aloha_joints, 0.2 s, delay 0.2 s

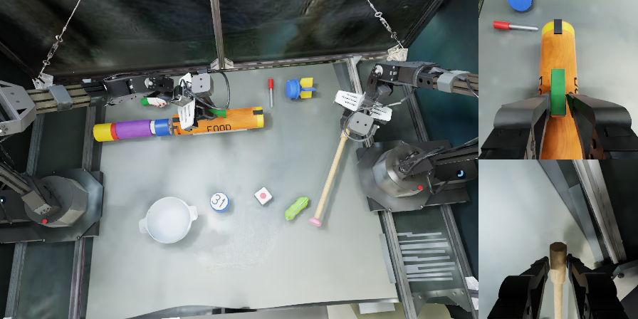R joints -69 -11 55 -165 -57 41, 153 -361 44, -24 14 -96, -48 -88 -1, 20. L joints 36 13 25 -57 26 81, 218 33 91, 1 -69 -73, -100 0 -1, 16. Camera -181 -17 835, 32 -1 -95, -9 -100 -1
[0.625, 0.225, 0.429, -0.993, 0.455, 1.418, 0.26, -1.212, -0.197, 0.953, -2.874, -1.004, 0.708, 0.32]

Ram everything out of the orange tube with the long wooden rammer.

[0.625, 0.225, 0.429, -0.993, 0.455, 1.418, 0.00, -1.183, -0.136, 0.976, -2.872, -0.933, 0.654, 0.05]
